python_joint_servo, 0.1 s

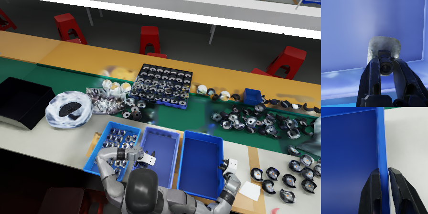R joints 14 -67 -38 19 54 48 35, 227 -437 134, 75 -2 -66, -16 -97 -16, 11. L joints -90 49 -82 -24 -34 59 -53, 224 44 93, -7 -15 -99, -94 33 1, 15. Camera -130 -46 1120, 62 0 -79, 5 -100 3
right.servo_j([0.241, -1.168, -0.663, 0.340, 0.944, 0.830, 0.611])
right.gripper.move(0.011)
left.servo_j([-1.566, 0.848, -1.429, -0.424, -0.589, 1.028, -0.924])
left.gripper.move(0.015)

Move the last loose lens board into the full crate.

right.servo_j([0.256, -1.140, -0.694, 0.253, 0.980, 0.872, 0.546])
right.gripper.move(0.000)
left.servo_j([-1.594, 0.930, -1.425, -0.439, -0.584, 0.975, -0.969])
left.gripper.move(0.000)
